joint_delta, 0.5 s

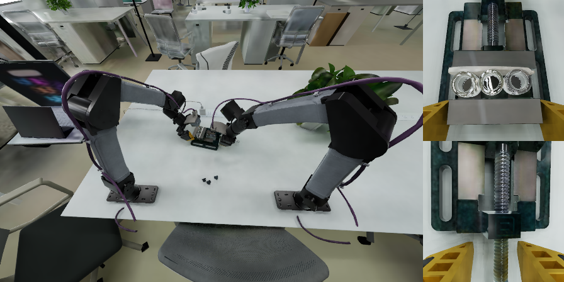R joints 45 108 66 -22 -7 -35, 284 -35 34, 21 38 -90, 97 -18 15, 39. L joints -20 116 74 -41 40 79, 320 119 38, -14 -63 -77, -98 21 0, 80. Camera -79 2 554, 55 4 -83, 4 -100 -2

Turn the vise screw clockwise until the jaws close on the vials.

R608452338788807480501 L500500500498500503490
